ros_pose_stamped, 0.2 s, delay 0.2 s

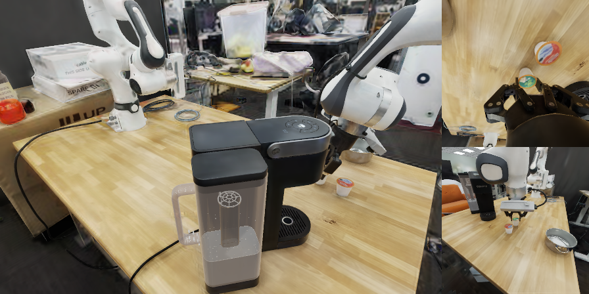R 589 -58 49, 23 19 -95, -61 79 1, 49. Camera 263 595 529, 69 -52 -50, -62 -79 -3
pose: {position: {x: 0.5894, y: -0.0583, z: 0.0493}, orientation: {x: -0.318, y: 0.936, z: 0.053, w: 0.143}}
gripper: {position: 0.0492}

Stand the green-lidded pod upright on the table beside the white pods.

pose: {position: {x: 0.5903, y: -0.0596, z: 0.0403}, orientation: {x: -0.316, y: 0.936, z: 0.052, w: 0.147}}
gripper: {position: 0.0092}
